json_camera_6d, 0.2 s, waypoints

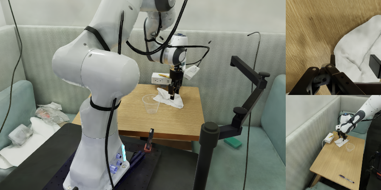R 180 4 1295, 0 87 49, -51 42 -75, 61. Camera 679, 0 -87 -50
{"arm": {"position": [0.180, 0.004, 1.295], "rotation": [0.859, 0.251, -0.447, -0.513, 0.421, -0.748], "gripper": 0.061}}

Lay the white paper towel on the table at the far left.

{"arm": {"position": [0.184, 0.006, 1.305], "rotation": [0.863, 0.252, -0.438, -0.505, 0.431, -0.748], "gripper": 0.019}}
